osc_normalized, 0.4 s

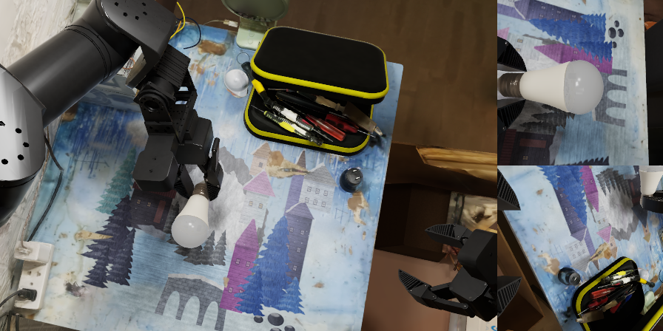R 308 -202 141, 32 55 -77, 87 -50 0, 70. L 376 137 89, -41 -21 -89, -3 98 -22, 32. Camera 190 35 1000, 25 3 -97, 12 -99 0

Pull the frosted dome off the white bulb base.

[0.026, 0.275, 0.046, 0.055, -0.051, -0.051, -0.48, 0.000, -0.169, 0.080, 0.045, 0.263, 0.501, 1.00]
